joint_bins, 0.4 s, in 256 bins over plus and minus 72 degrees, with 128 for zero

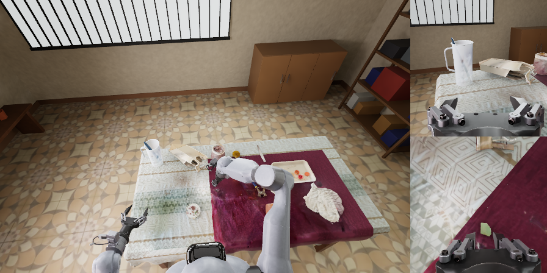R joints -128 -76 62 75 125 -40 -11, 593 -101 29, 16 14 -98, 64 -77 -1, 31. L joints 101 -63 -72 -135 -40 35 21, 413 334 198, 92 -24 -30, -25 -97 2, 90. Camera -44 1 1193, 68 -4 -73, -9 -100 -2

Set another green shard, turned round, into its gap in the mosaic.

128 128 128 127 128 128 128 90 128 128 128 128 128 128 128 255
